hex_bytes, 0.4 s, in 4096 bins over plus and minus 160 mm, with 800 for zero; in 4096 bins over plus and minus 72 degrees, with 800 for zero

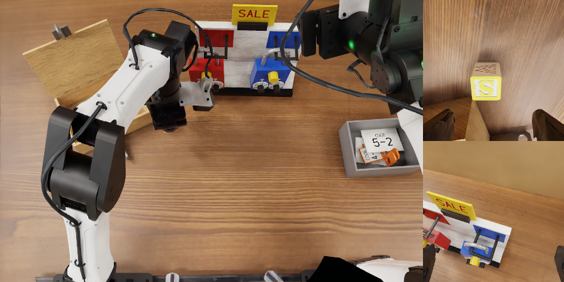R 181 552 409, -23 60 76, 96 0 29, 90. L -104 832 350, -6 100 -4, 22 -2 -97, 57. Camera 910, -1 94 33, 100 1 0

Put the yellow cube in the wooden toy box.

8008008008008008000018047FE8038027FA8005E5
